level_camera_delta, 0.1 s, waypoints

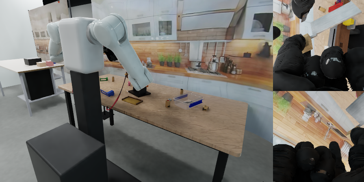R -93 130 1238, 2 87 50, -26 49 -84, 31, tips -10 -128 194, -12 -171 193, 6 -121 123, 17 -127 123, 27 -118 106. L -109 151 1266, 100 -1 -4, 3 86 52, 8, tips 4 125 192, -7 149 196, 3 115 136, 20 117 137, 34 114 113. Camera 485, 0 34 94, 100 0 0

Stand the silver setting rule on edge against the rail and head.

R514484488500500499502t500500500i500500500 L500499500500500499492t500500500i500500500m500500500l500500500
